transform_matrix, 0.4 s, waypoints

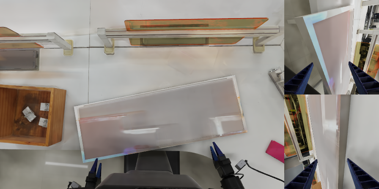R 89 -335 66, 85 18 -50, -49 -10 -86, 71. L -7 273 67, 83 -2 -55, 55 0 83, 85. Camera 304 3 1011, 6 4 -100, 0 -100 -4
right matrix: 0.207 -0.492 0.846 0.089 -0.978 -0.104 0.179 -0.335 0.000 -0.864 -0.503 0.066; gripper: 0.071
left matrix: 0.018 0.551 0.834 -0.007 1.000 -0.005 -0.019 0.273 -0.006 0.835 -0.551 0.067; gripper: 0.085

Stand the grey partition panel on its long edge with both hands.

right matrix: 0.208 -0.492 0.845 0.089 -0.978 -0.105 0.180 -0.335 0.000 -0.864 -0.503 0.066; gripper: 0.072
left matrix: 0.007 0.547 0.837 -0.008 1.000 0.002 -0.009 0.275 -0.006 0.837 -0.547 0.012; gripper: 0.086
